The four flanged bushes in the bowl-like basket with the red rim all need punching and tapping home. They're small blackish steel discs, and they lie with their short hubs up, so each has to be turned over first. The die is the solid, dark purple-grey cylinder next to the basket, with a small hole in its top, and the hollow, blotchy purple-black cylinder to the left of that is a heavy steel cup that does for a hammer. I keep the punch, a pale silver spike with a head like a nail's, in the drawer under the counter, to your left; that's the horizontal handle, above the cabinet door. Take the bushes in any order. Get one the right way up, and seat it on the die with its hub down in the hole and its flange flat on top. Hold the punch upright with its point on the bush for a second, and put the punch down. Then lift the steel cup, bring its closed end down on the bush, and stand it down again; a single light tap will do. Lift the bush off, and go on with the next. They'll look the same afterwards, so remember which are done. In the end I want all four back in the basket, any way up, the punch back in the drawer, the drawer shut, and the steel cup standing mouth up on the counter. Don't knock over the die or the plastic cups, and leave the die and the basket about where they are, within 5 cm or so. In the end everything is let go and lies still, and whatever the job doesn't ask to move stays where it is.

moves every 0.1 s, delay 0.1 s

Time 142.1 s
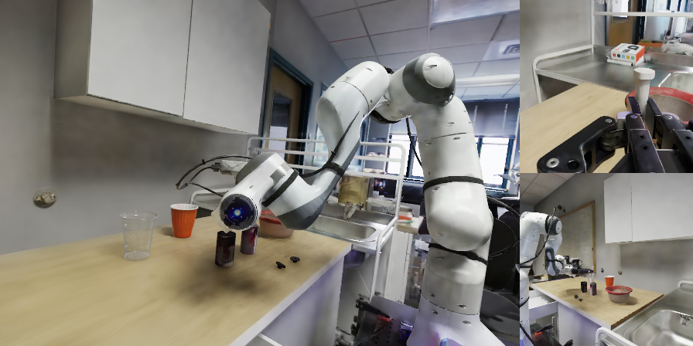C503 R495530455505505600600501495013e583452405

R503497499
R502498500
hold
hold
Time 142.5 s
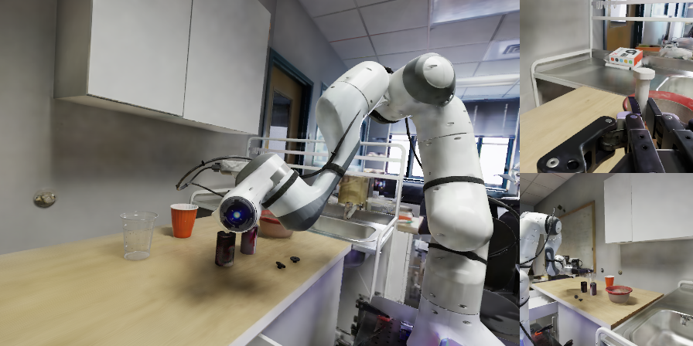C503 R495529454506503600600501494013e583452405

hold
hold
hold
R501503499
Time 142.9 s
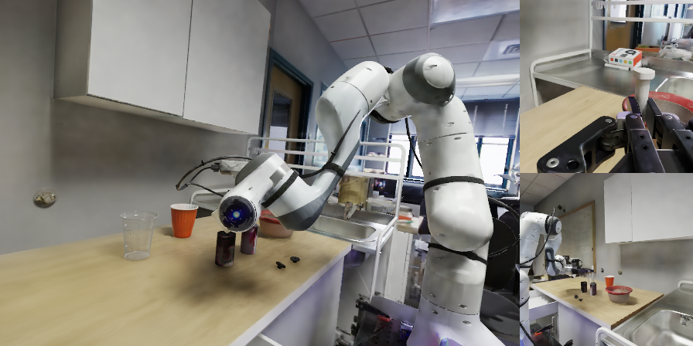C503 R495529455506503600600500494013e583452405

R501507499
R501509499
R501512499
R501513499
R501513500
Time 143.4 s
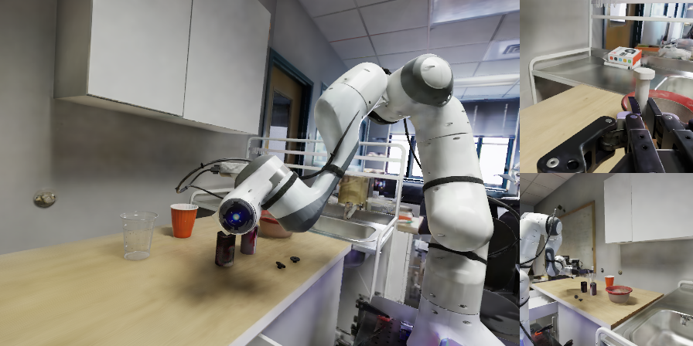C503 R496530454506504600600498494012e582453405

R500510500
R499509500
R499509500
R499509500
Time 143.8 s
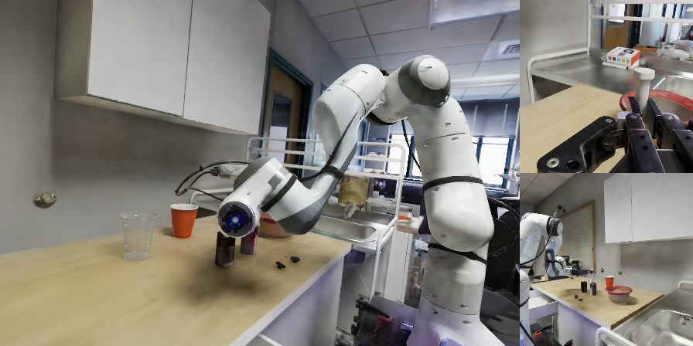C503 R496531454507503600600498493012e581453406

R499509500
R499509501
R498509501
R498509501
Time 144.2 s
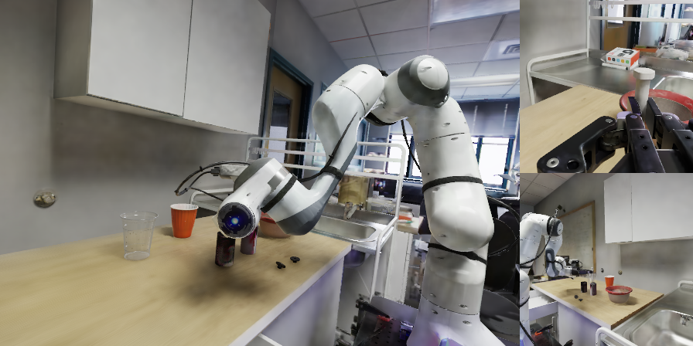C503 R496531454507503600600499493012e581453406

R498509501
R498509501
R498509501
R498509501
R498509501
R498509501
R498500501
R498490501
R498479500497499501490
R498467500497499500490
R501468491488499500490
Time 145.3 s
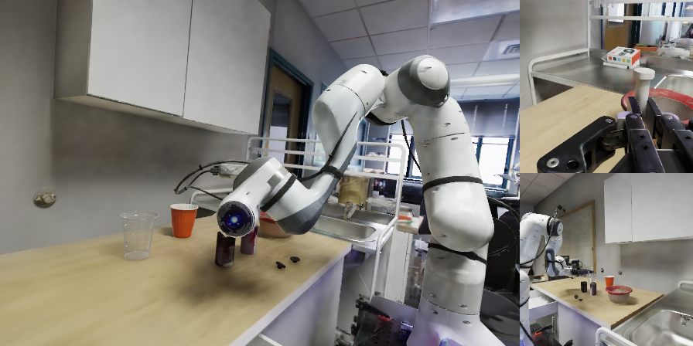C503 R495530454507504600600500493012e582453405

R505473481479499500490
R507484470471499501490
R508491464468498502490
R509500462466497502490
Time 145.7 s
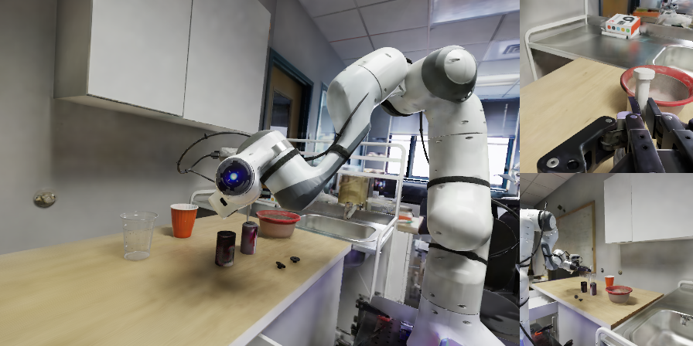C503 R495529448508528596600500492012e591448398

R509507463465497502490
R509513465465497502490
R510517468465498502490
R510522468466498502490
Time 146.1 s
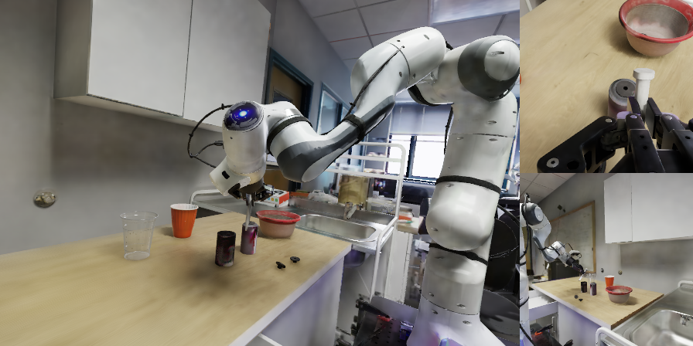C503 R496534435507564577600499491012e602445389

R510524467466497503490
R509528464465497504490
R509530463465497504490
R509532464466497504490
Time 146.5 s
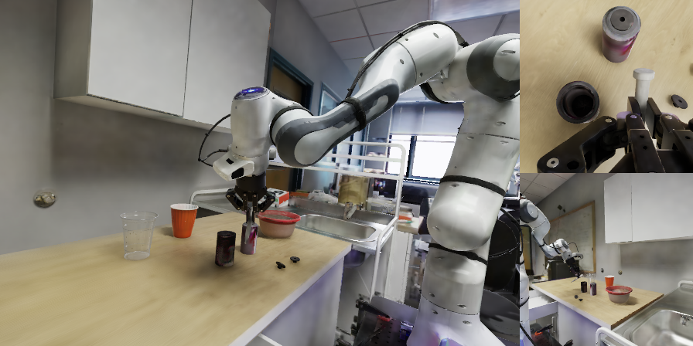C503 R497544423506589545600498491012e606444387

R508535465466497505490
R507537469470497505490
R506540473474497505490
R503538483484497504490
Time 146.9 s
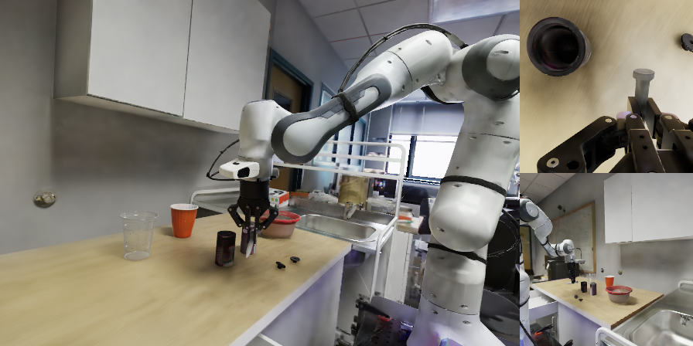C503 R499556412503599510600497491012e606444389

R501536491491497503490
R500531496497497503490
R499527498499497503490
R499522499500497503490
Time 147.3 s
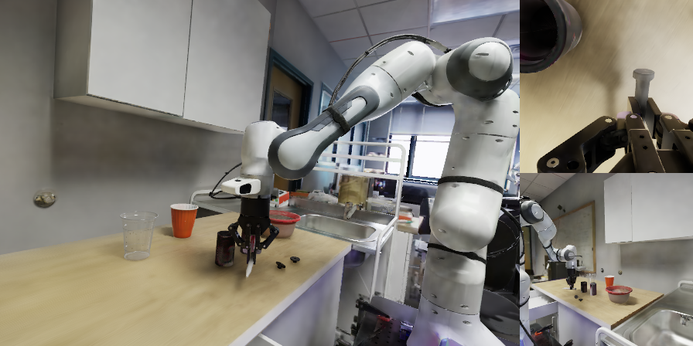C503 R500568409503600499600497491012e602445393

R499518501501497503490
R499514503502497503490
R500511504502498502490
R500509504502498502490
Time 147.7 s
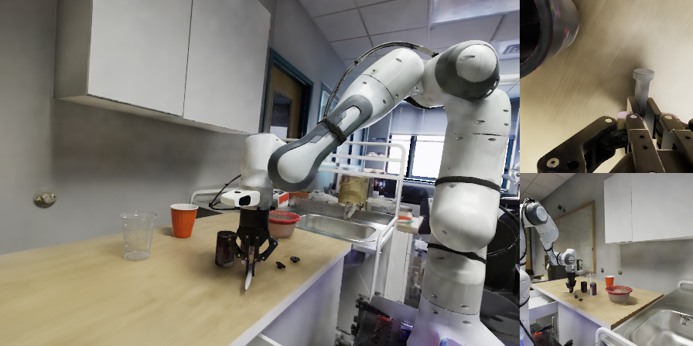C503 R500574408502600497600498492012e599446396

R499508504503498502490
R499504505503499503490
R500502505503499503490
R501501504502499502490
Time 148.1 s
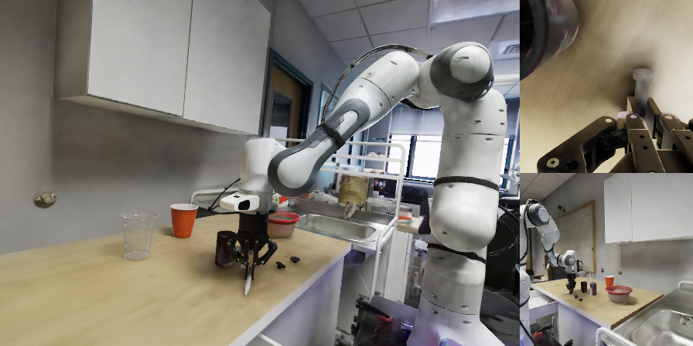C503 R500576408502600497600498493012e597446397

R501501504502499502490
R501501504502499502490
R501501504502499502490
R502501504502499502490
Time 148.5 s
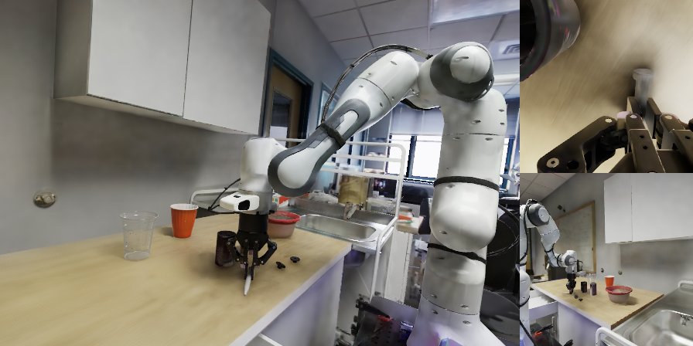C503 R499576408501600498600498493012e597446397

R503501503
R504501503
R504501502
R504501502
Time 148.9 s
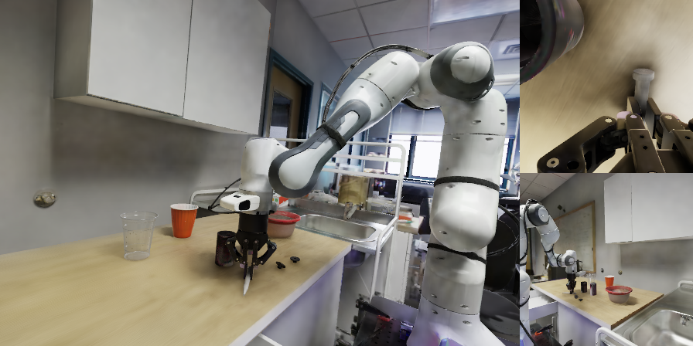C503 R499576408500600498600500493012e597446397

R504499502
R504497502
R504497502501499500517
R504497502501499500517
R504487502501499500517
R503477503501499500509
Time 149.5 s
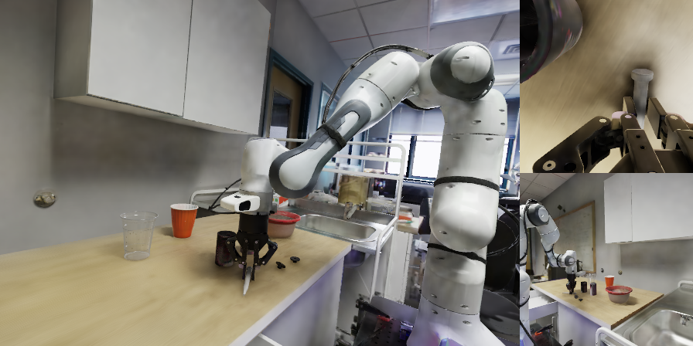C503 R499577408500600498600500493024e598446396

R497457508501506500540
R493440513501512500540
R484424519500521500540
R478416524499528499540
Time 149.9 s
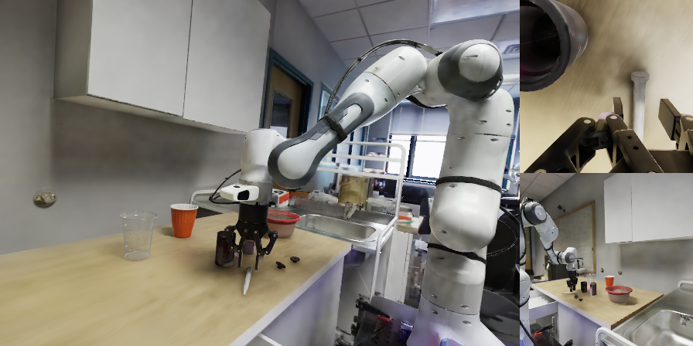C503 R497568411500600500599500486046e601445395

R472416529499535499532
R467420532498540499523
R464445534498543499514
R462470536497543498505
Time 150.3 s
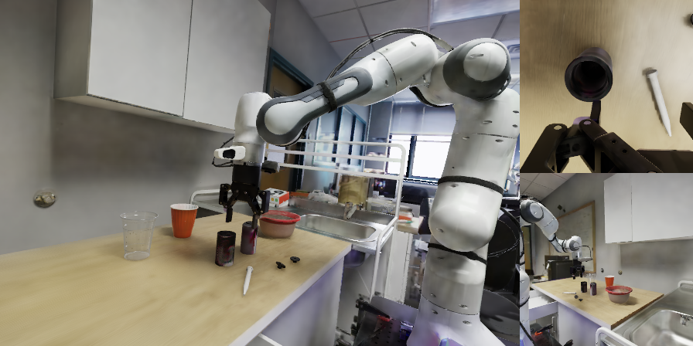C503 R489545421498600502588502452080e603445394

R470503526497532497500
R478526516496520497500
R487530506497510497500
R491523502498505499500
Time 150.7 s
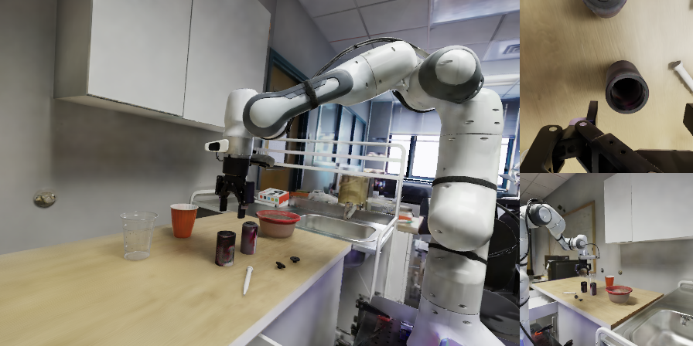C503 R482546429500600501568501427082e596447401

R493508500
R495498499
R497493499
R497492499
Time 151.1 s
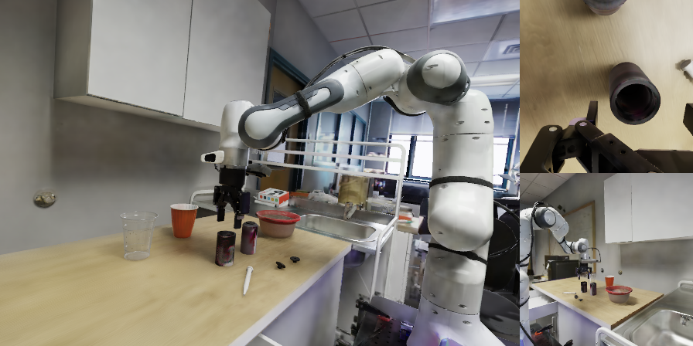C503 R481551429500600499566499425082e592448404

R498492499
R498493499
R500494499
R501496500
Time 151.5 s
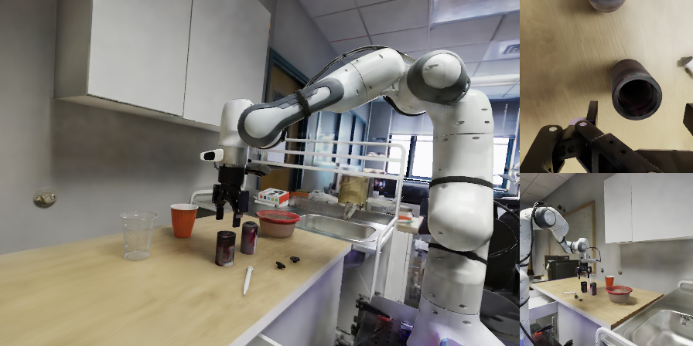C503 R480550429499600499566500425082e592448404

R503498501
R504499501
R504499501
R503499500
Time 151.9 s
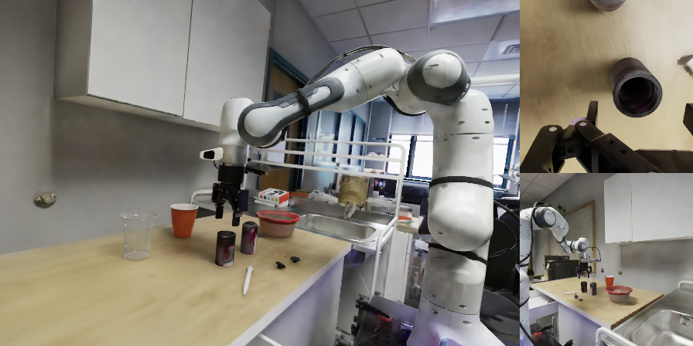C503 R480550429499600499566500425082e592448404

R502499500
hold
hold
hold
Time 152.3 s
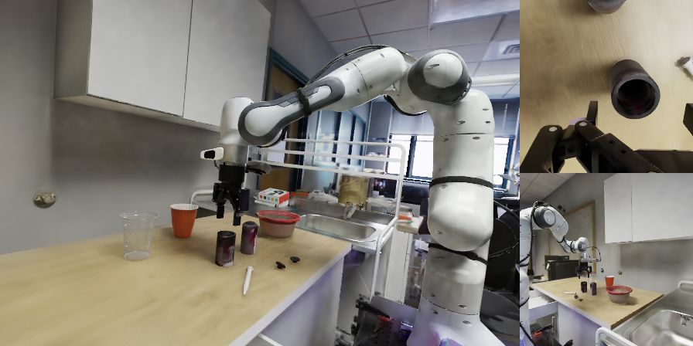C503 R480549429500600499566500425082e593448404

hold
R500511500
R499522500
R499534500
R497544500
R496542499
R495537499
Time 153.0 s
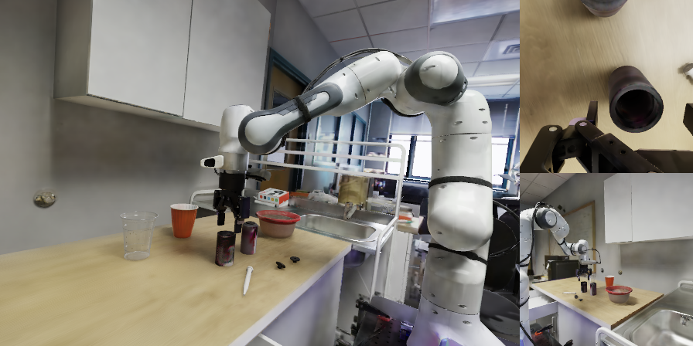C503 R482556429501600500566499425082e591449405

R495524499
R495515499
R495508499500500502460
R495506499501500502460
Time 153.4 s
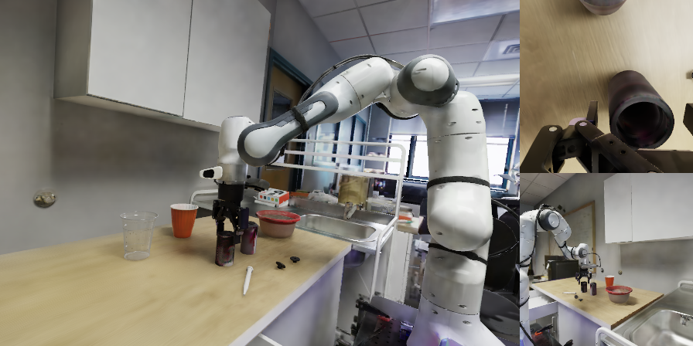C503 R482562429502600499566498425081e589450407

R495506499501500502460
R495506499500500502460
R496506498500500501460
R497506498500500501460
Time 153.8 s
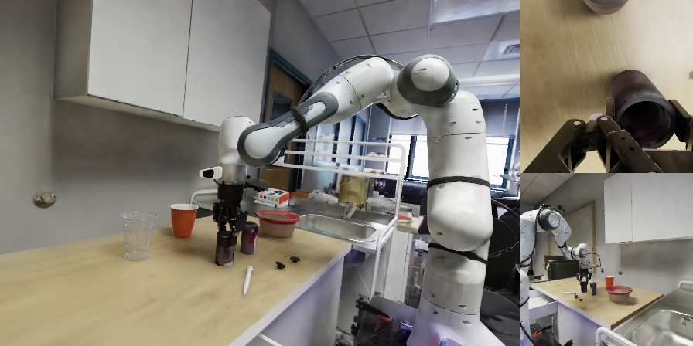C503 R481562429501600500566499425054e589450407

R497496498500500501460
R497486498500500501460
R499467502
R502447506
R509425517
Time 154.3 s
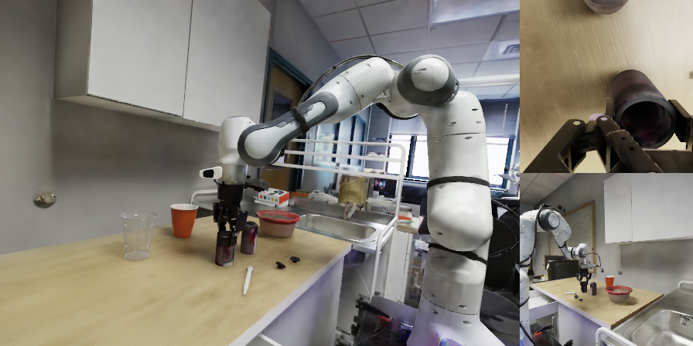C503 R481562429501600500566499425055e590450407

R515407527
R524400538
R529402544
R534417548
